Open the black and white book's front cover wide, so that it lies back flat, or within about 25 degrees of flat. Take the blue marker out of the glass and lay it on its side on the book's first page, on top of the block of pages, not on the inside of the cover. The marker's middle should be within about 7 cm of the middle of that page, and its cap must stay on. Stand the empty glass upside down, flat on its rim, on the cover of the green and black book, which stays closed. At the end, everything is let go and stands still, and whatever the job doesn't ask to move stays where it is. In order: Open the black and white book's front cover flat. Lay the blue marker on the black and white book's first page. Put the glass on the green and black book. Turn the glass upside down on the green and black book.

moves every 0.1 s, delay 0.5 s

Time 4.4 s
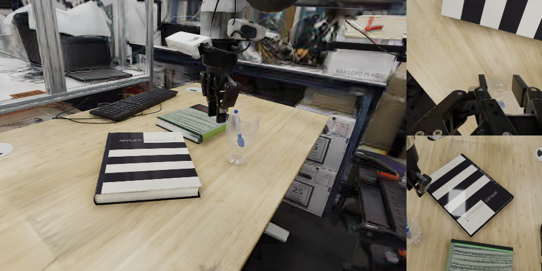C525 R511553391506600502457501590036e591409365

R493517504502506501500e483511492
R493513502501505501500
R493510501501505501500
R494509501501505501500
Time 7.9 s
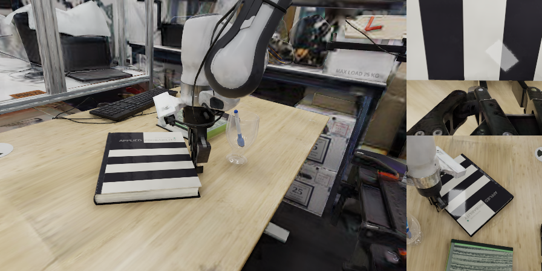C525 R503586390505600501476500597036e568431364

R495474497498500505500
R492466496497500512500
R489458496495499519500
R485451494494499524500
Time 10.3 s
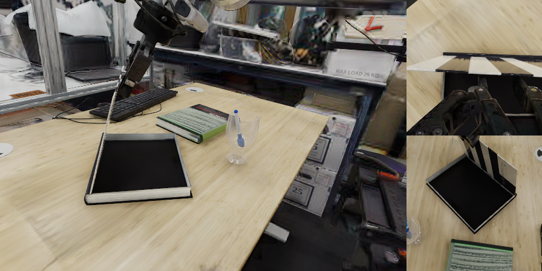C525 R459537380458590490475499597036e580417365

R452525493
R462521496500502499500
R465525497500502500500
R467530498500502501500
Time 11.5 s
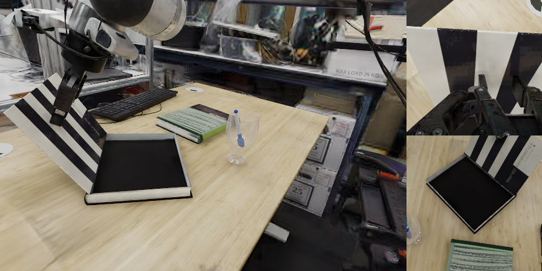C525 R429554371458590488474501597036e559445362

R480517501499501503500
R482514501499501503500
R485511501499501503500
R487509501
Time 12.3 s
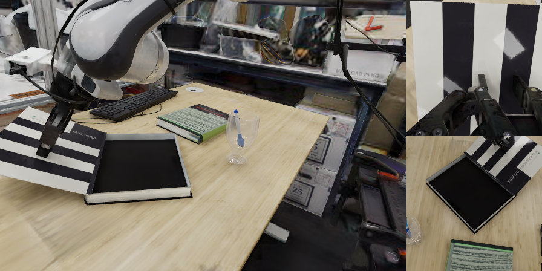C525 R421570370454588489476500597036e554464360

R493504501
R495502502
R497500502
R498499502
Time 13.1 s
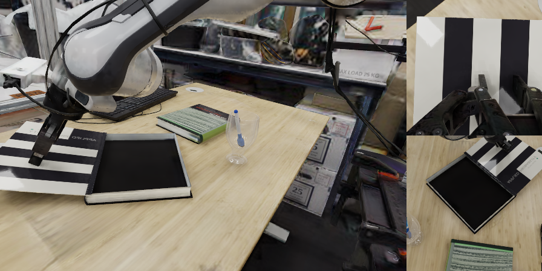C525 R417575369452587489476499597036e553472358

hold
hold
hold
hold
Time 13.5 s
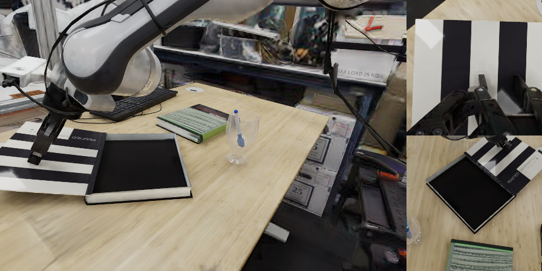C525 R416575370452587489476499597036e553473358

R511479503499499500500
R522458507499498500500
R537445511500495500500
R551438513501493499500
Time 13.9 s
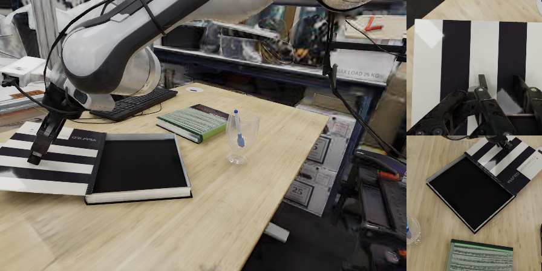C525 R416575370452587489476499597036e553473359

R562449512502492498500
R569463510502491498500
R572476509502491498500
R558487504502493499500
R557489505502494499500
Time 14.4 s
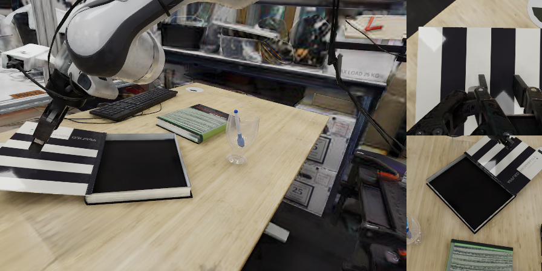C525 R418567372451586487476501597036e554465362

R556489505502494500500
R559486507502494500500
R550487507502495500500
R552486509503495500500
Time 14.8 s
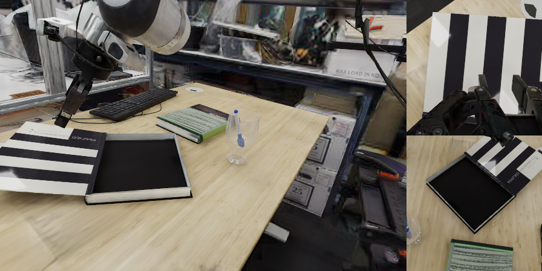C525 R430555377452586483469502595036e562447370

R554485509503494500500
R559485510503494500500
R550488508503495500500
R552488510503495500500
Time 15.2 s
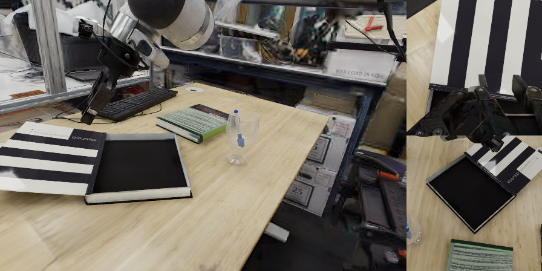C525 R442553379453586480465502594036e569439376

R554487509503494500500
R558486510503494500500e536465500
R549489509503495500500e530469497
R552489510503495500500
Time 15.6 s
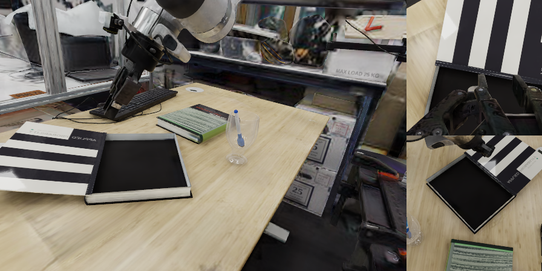C525 R453550382454586478460502592036e576432380

R554489508503494499500
R559488510503494499500
R551490508503495498500
R554490509503495498500
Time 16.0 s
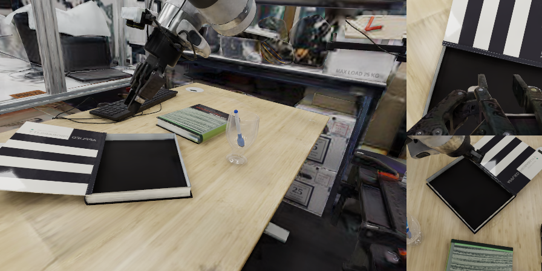C525 R464547386455586476456502590036e584426384

R556490508503494498500
R560489509502493498500
R551492507503495498500
R553492508503495498500
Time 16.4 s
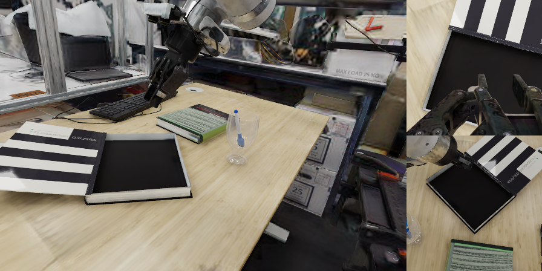C525 R473545389455585474453501588036e591421385

R555493507503494498500
R560492508503493498500
R551494508503495497500
R553499509503496497500e519477474
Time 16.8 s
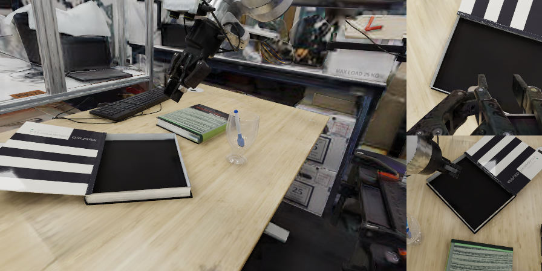C525 R485541393456585472448501585036e601416386

R555503508503495497500
R557505508503495497500
R549504507503496497500
R545506506503497498500
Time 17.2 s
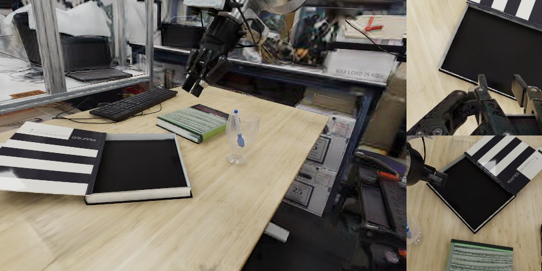C525 R496538396457585470444501583036e609411385

R540508504503497498500
R538509503503497498500
R535509502503497497500
R532508502503498497500
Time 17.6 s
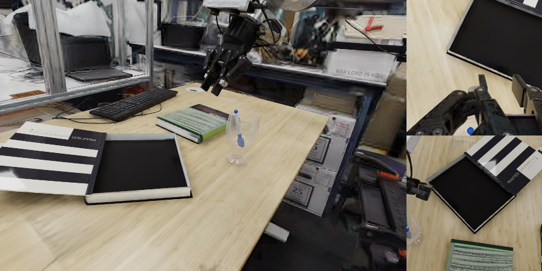C525 R507538399458585468441501580036e614408382

R529507501503498498500
R527506501503498498500
R526506501503499498500
R525506501502499497500
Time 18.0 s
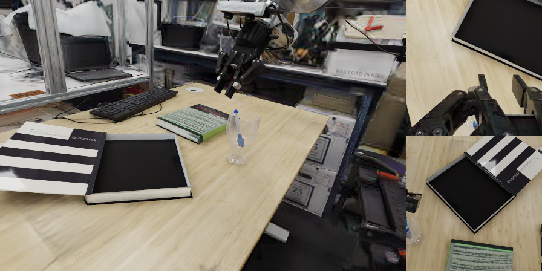C525 R515539401459585467439501579036e618406381

R525506501502499497500
R523505500502499497500
R521504500503499498500
R519504499503499498500
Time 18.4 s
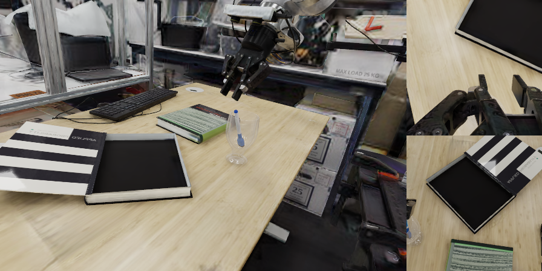C525 R519541402459585467438500578036e619406381

R517503499503499498500
R517503499503499497500
R516503499503499497500
R515502499502500498500
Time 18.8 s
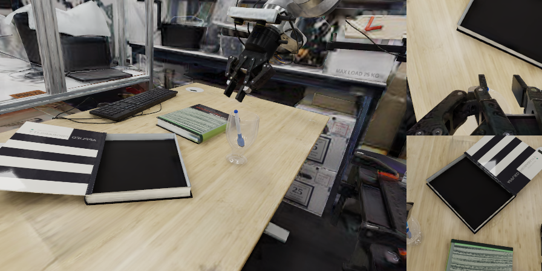C525 R521541403459585467437501578036e620406382

R511501500
R506501500
hold
hold
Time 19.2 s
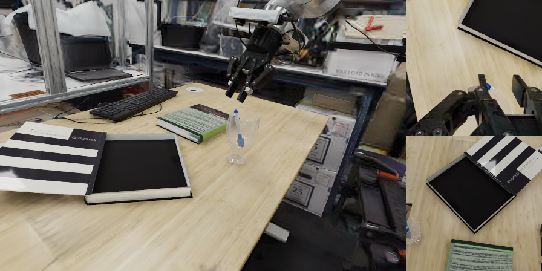C525 R522542403460585467437500578036e620406381

R497500500
R497500500
R497500500
R497500500
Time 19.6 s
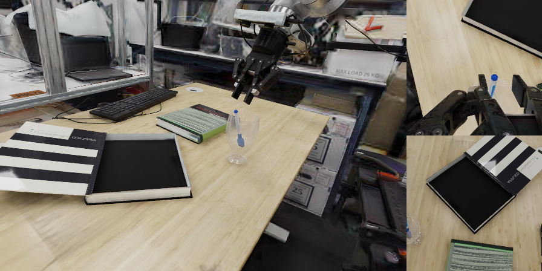C525 R526542403461587469437500578036e620404378

R497500500
R497500500
R497500500
R497500500
R495507499
R494512498
R493516498
R494518499
R494517500
R495516501
R495515502503499499500
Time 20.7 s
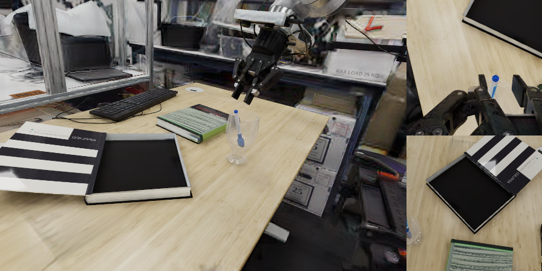C525 R526542402461586468437500578036e620404378

R496515502503499498500
R496515502503499498500
R497512502
R498509503
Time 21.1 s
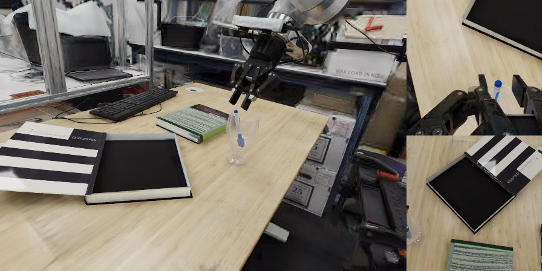C525 R524546400460585467438501578036e620407382

R499506504
R499505504
R500505504
R499504502
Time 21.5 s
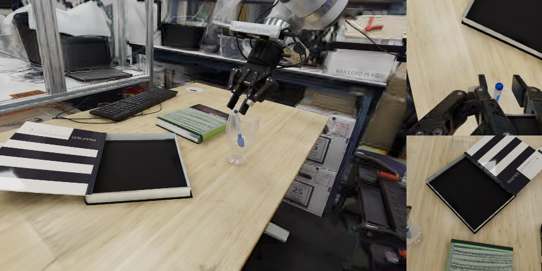C525 R523549400460586467437500578036e618408385

R499503501
hold
hold
hold
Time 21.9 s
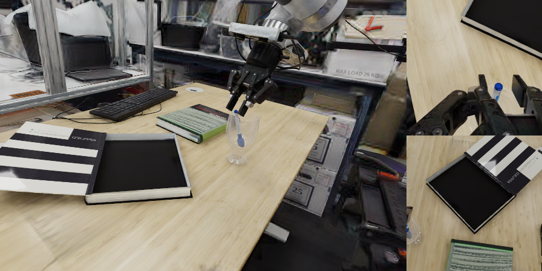C525 R523550400460586468437500577036e618409385

hold
hold
hold
hold
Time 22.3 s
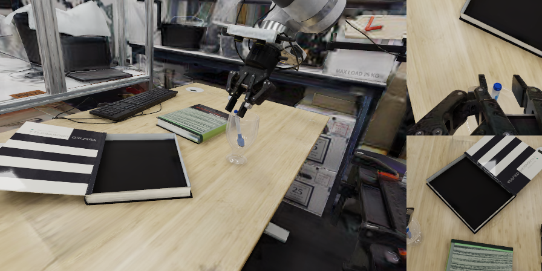C525 R523551401462587469437500577036e617409386

R500500499499500500464
R500500499499500500464
R500500499499500500467
R500500500500500500478
R501499500500500500488
R501499500500500500491
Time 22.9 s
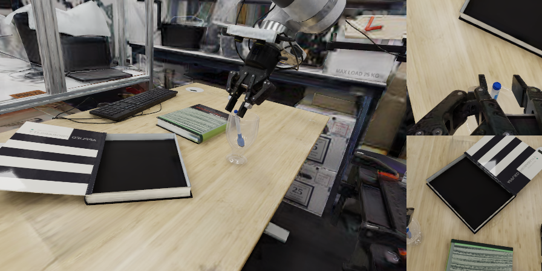C525 R523551401462587469437500578036e617409386

R501499500500500500491
R501499500500500500491
hold
hold
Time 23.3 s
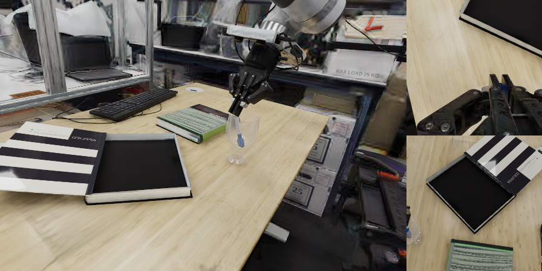C525 R523551401462587469437500578009e617409386

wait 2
R509484497498494499491
R517468493496489497491
R516448490495483495491
R513434489495479494491
R506426487496476493491
R501423484497475493491
R488439487503479492491
R476455491509483492491
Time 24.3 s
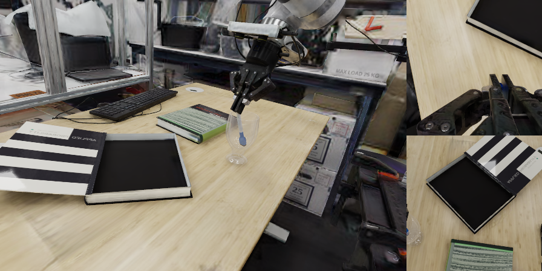C525 R524547399464585463433504575009e618408383

R477474494509489494491
R469488493511492494491
R464497495514494494491
R463501497513496495491e481508507
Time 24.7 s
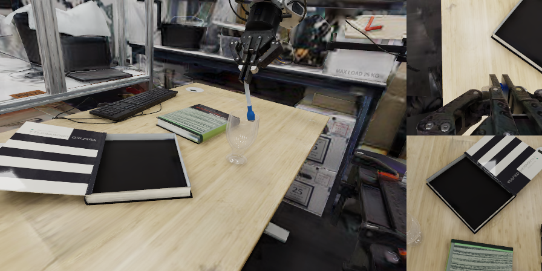C525 R525526395479584451420513558009e618401372

R458511495514497496491e476512513
R457520494515497497491
R459524493514497497491
R460530490514497497491
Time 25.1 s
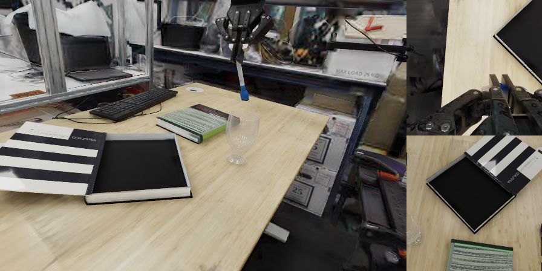C525 R518518394491591459414514549009e615400368

R460534490513496497491
R460537489514496497491
R459539488514496497491
R458540487514497496491
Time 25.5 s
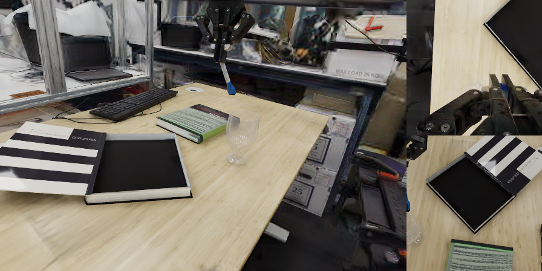C525 R508520393499597475413511548009e609403370

R458541487514497496491
R468530490509497497491
R470531490510497496491
R470531492512497495491
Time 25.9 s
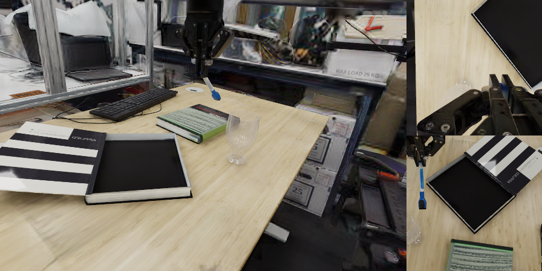C525 R499529390505600492412508546009e600408373

R467535491514497495491
R473528489510497496491
R472531487510497495491
R470532490512497495491
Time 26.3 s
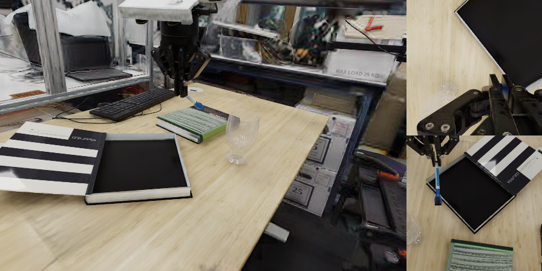C525 R490539387508599507411504544009e588416374

R466536490515496494491
R473530489510497495491
R471533487511497495491
R470535489512496495491e462547470
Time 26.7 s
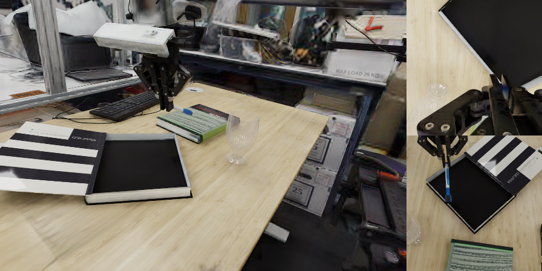C525 R483547385512597520410502543009e578423372

R467537489514496494491e460555464
R473531489511497495491
R476531488509497496491
R480530492507497496491
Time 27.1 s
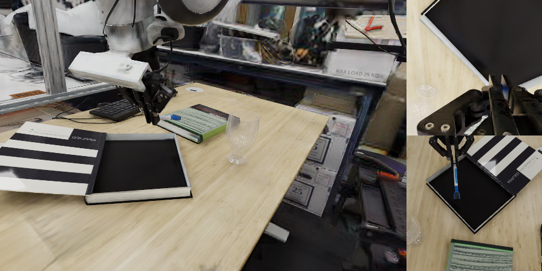C525 R476555382515593533409501541009e569432368

R482529495507497497491
R485527495506498497491
R489525494504498497491
R492522494502498498491
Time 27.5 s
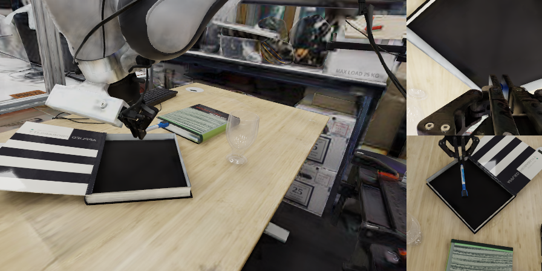C525 R469563380518588544408500539009e560443361

R494519495
R496516496
R497515495
R497515494
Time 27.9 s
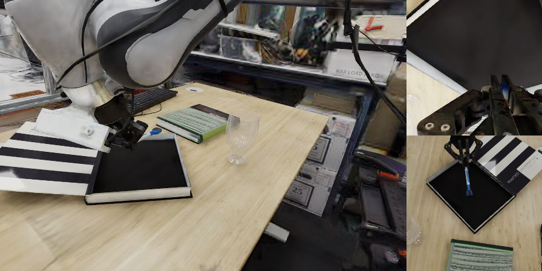C525 R465569379519584550407499538009e555452356

R497516493
R498514493
R498511493
R498509493
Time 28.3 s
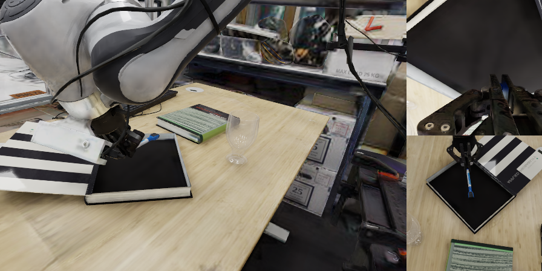C525 R464573380520584551407499538009e554457355

R497507494
R497506494
R498506494
R499505496
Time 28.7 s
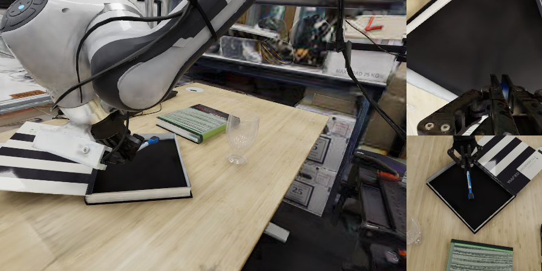C525 R464576380520584551407499538009e553459355

R499503498
hold
hold
hold
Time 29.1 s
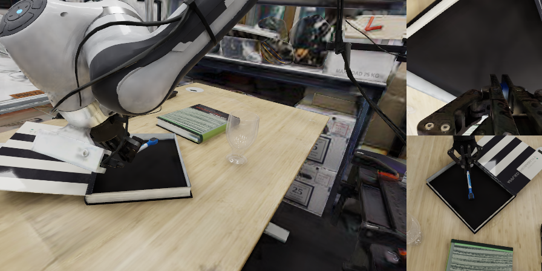C525 R463577379520583551407499537009e553460354

hold
hold
hold
hold
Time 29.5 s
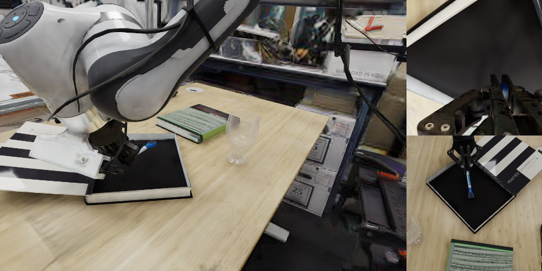C525 R463578378520583552407499536009e553461353

R501500499499500500517
R501500499499501500517
R501500499499501500517
R501500499499501500507
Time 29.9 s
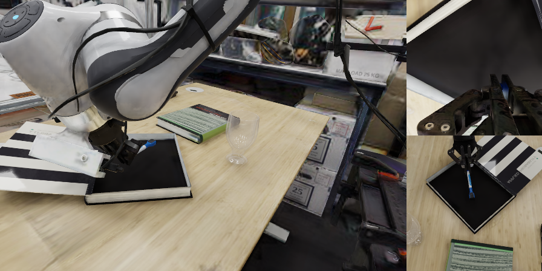C525 R463578378520583552407500536009e553461353

hold
hold
hold
hold
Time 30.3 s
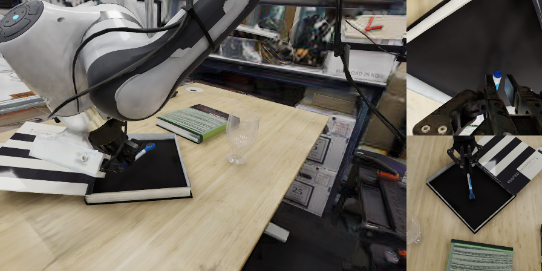C525 R463578378520583552407500536023e553461353

hold
hold
hold
R504478502500503500500
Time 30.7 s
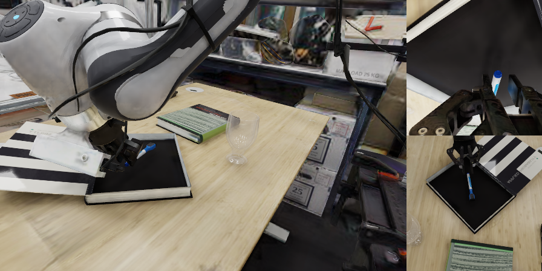C525 R463578378520583552407500536027e553461353

R509457504499506501500
R519443511499510502500
R532435516499513502500
R544445520499515501500
R553458521499516501500
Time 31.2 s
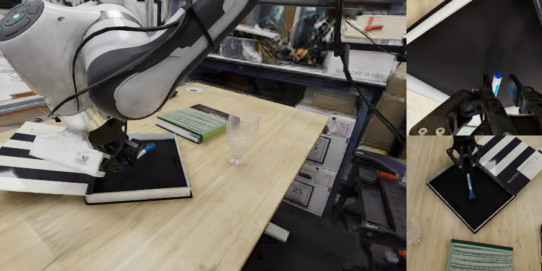C525 R463578378520584551407500536027e553460354

R556471520500516501500
R557478519500516501500
R555480518500516502500
R553480518499516503500
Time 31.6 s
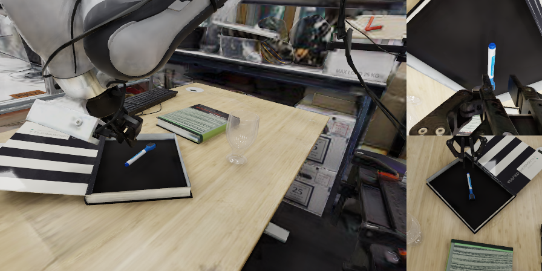C525 R464564381521586546410499544027e556452357

R552479519499516504505
R552478520499516504505e533455502
R551478519500516504500e533457499
R552478519500516503500
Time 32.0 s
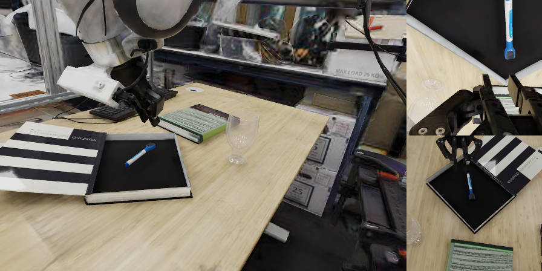C525 R476555388528587540418500557027e563439363

R552477519500516503500
R551478520500516503500
R551480521500516504500
R551481522500517504500
